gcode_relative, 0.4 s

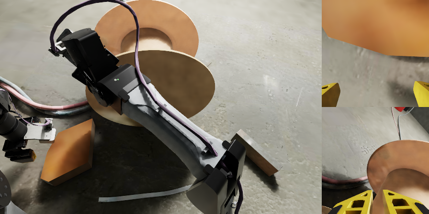R 436 135 359, 86 31 -40, 50 -66 56, 11. L 298 353 102, 4 -12 -99, -100 -9 -3, 80. Camera -2 -7 745, 57 -9 -81, -5 -100 7

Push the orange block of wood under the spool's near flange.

T1 G91 G1 X-0.1 Y0.8 Z1.6 A0.2 B-0.4 C0.0 S9.9
T2 G91 G1 X0.5 Y0.3 Z0.8 A-0.1 B0.2 C0.0 S79.8
